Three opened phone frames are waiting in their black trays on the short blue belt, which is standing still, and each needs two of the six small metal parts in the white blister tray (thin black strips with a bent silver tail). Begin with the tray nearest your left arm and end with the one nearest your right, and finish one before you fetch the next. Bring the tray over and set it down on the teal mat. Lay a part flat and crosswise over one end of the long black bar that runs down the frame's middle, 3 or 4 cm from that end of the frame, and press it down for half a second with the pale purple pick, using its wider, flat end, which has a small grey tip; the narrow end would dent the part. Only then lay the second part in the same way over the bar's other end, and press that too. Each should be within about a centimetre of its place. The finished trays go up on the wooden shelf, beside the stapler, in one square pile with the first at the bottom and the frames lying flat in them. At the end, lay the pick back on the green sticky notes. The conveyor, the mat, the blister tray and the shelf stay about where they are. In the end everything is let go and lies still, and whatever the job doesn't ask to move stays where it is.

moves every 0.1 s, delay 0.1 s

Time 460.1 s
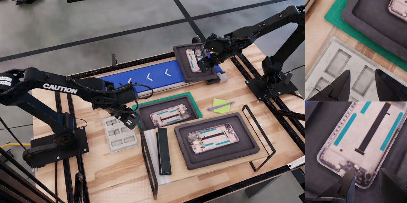C553 R564701462470583547584500555022 L474701385526591531576500436023

R519495544502531501500
R513497526502518501500
R505499510501507500500
R502501502
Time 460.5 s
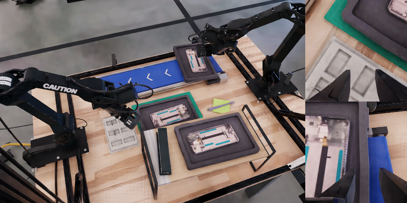C553 R570699477488581557598500521022 L474701385526591531576500436023

hold
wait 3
L503500501500501500500
L512500504499504499500
L523500508499508499500
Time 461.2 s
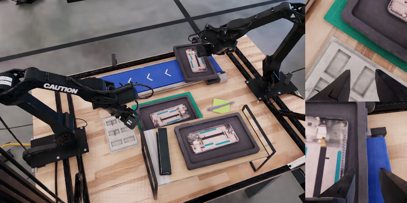C553 R570699477489581557598499520022 L475702385526591531576500435023

L533500513499512498500
L541501519500516497500
L545503526501518495500
L547505530502519494500
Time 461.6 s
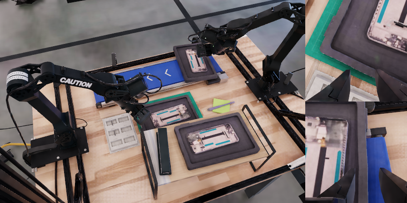C553 R570699477489581557598499520022 L489702391534591524563497423023

L545505535504519494500
L541506537505518494500
L535508537506517494500
L528508532506514494500
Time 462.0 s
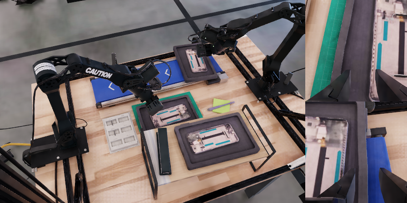C553 R570699477489581557598499520022 L506705405547586518541497409023

L520507526506511495500
L512504516504506497500
L505502506501503499500
hold
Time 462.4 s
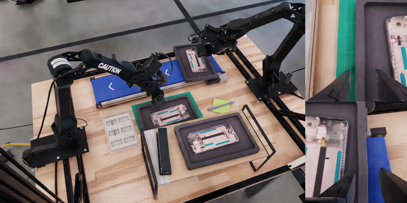C553 R570699477489581557598499520022 L513708414555582517529500404023

hold
hold
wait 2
L500505501
L500510501
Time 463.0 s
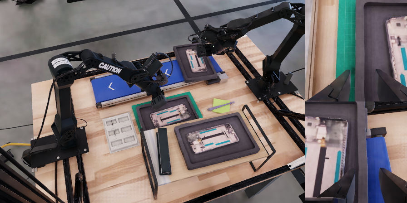C553 R570699477489581557598499520022 L513708414555582516529500404023

L500513500
L500513500
L500513500
L499513500
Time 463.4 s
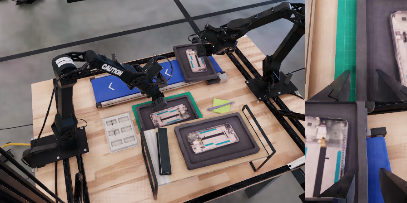C553 R570699477489581557598499520022 L513713414555582516529500404023

L499507500
L499505500
L500505500
L500505499
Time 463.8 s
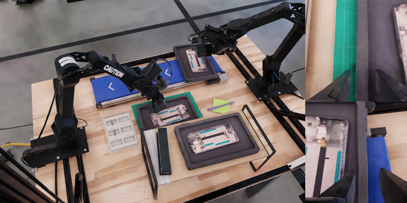C553 R570699477489581557598499520022 L513716414555582516529500404023

L499503500
L499502500
hold
L500500499501500500477
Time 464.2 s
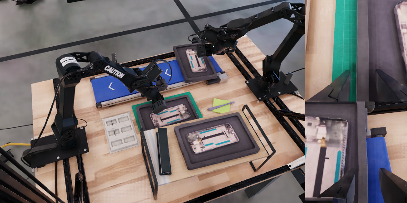C553 R570699477489581557598499520022 L513717414555582516529500404023

L499501499501500500477
L500500501501500500489
L500501499500500500490
L500499500500500500490
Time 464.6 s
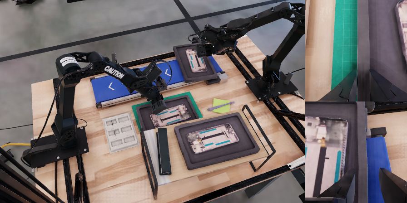C553 R570699477489581557598499520022 L513717414555582517529500404011

L500500500500500500490
L500496501
L500492500
L500487500
L501484501
L501484500
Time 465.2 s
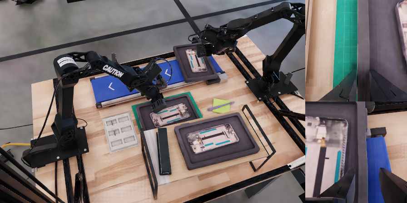C553 R571699477489581557598499520022 L513714414554582516529500404011

L501484500
L501488500
L500494500
L500498501
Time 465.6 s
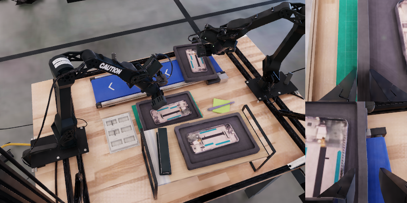C553 R571699477489581557598499520022 L513709414554582517529500404011

hold
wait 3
L503497500
L508490502
L516479503
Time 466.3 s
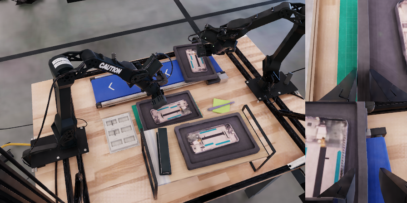C553 R571699477489581557598499520022 L514708414555582517528500404011

L523470504
L526463503500501500490
L526456502
L524453498
